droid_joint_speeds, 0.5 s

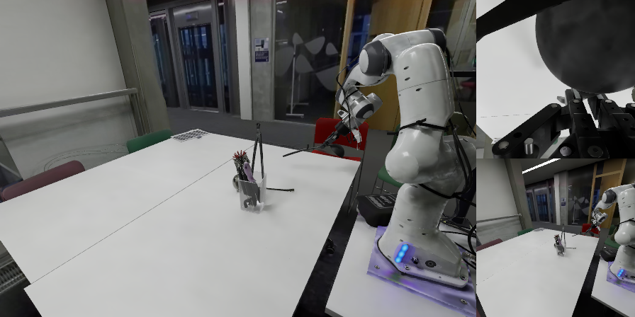R joints -39 24 -23 -116 66 125 -114, 414 -468 175, 61 20 -76, -18 98 11, 14. Camera 90 750 657, 54 -73 -41, -81 -58 -5

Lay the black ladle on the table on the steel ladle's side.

[-0.24, 0.42, 0.12, 0.34, 0.17, -0.18, -0.40, 1.00]
